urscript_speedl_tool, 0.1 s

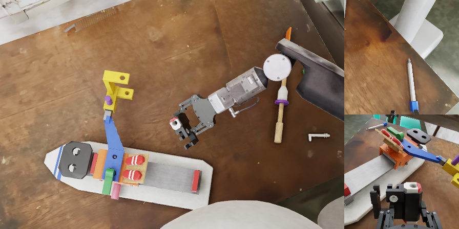R 33 865 236, -80 48 -36, -50 -21 84, 46. L -361 913 -77, 46 88 -8, -25 5 -97, 35. Camera 979, 0 96 28, 100 0 0

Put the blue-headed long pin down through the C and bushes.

speedl(in_tool([0.000, 0.000, 0.000, 0.00, 0.00, 0.00]), a=5) # right
rq_move(253) # right
speedl(in_tool([-0.037, 0.045, 0.005, -0.02, 0.02, -0.09]), a=5) # left
rq_move(125) # left
